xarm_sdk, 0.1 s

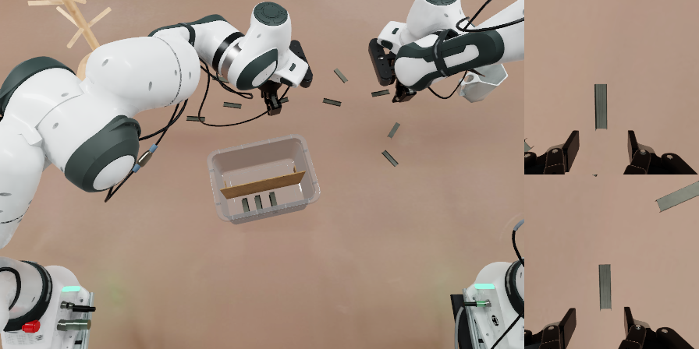R 543 -335 15, -1 0 -100, 98 18 -1, 55. L 509 13 15, 0 1 -100, -96 -29 0, 56. Camera -93 20 1037, 36 1 -93, -1 -100 -1
right.set_servo_cartesian([543.4, -335.4, 15.5, -179.7, -0.3, 100.6])
right.set_gripper_position(528)
left.set_servo_cartesian([509.0, 12.8, 14.6, -180.0, 0.5, -73.2])
left.set_gripper_position(536)

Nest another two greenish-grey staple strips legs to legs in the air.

right.set_servo_cartesian([548.5, -335.0, 14.6, -179.9, 0.1, 100.5])
right.set_gripper_position(539)
left.set_servo_cartesian([512.1, 10.7, 11.8, -180.1, 0.4, -73.2])
left.set_gripper_position(535)
